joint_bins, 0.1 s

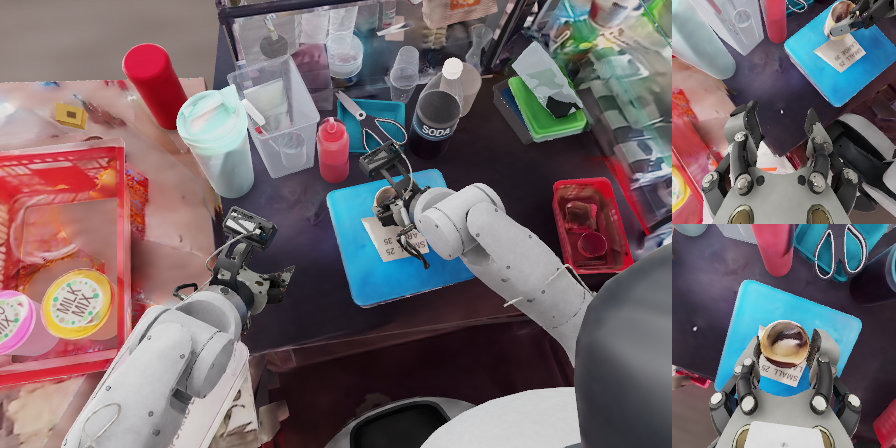R joints -60 -81 56 -98 -79 20 77, 491 -56 128, 55 16 -82, 28 -96 0, 66. L joints 56 -20 -45 -122 24 2 -38, 416 187 206, 53 -47 -71, -66 -75 0, 59. Camera 175 152 954, 34 -11 -93, -30 -95 0

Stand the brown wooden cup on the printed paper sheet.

129 127 123 132 129 133 125 96 128 128 128 128 128 128 128 126
